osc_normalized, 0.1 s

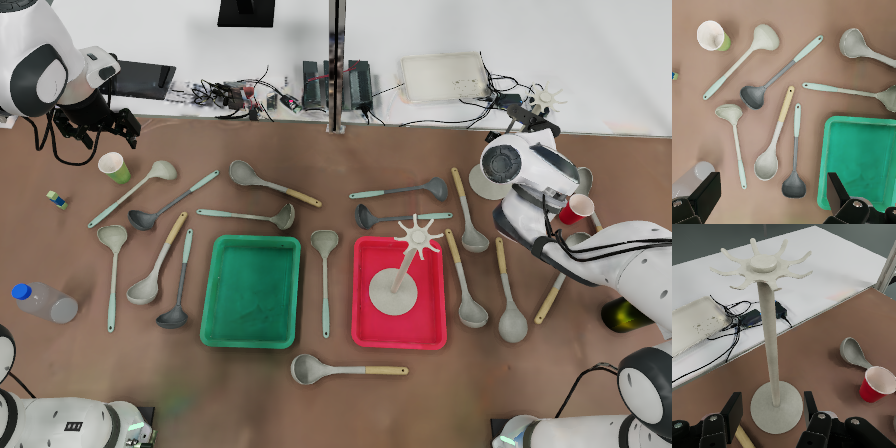R 678 -459 354, 60 -43 -68, -56 -83 3, 55. L 559 473 465, -2 2 -100, 8 -100 -2, 87. Camera 25 -16 1267, 42 0 -91, 4 -100 2

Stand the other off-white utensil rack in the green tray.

[0.072, -0.053, -0.049, -0.045, -0.055, -0.031, -0.25, 0.000, 0.000, 0.000, 0.000, 0.000, 0.000, -0.99]
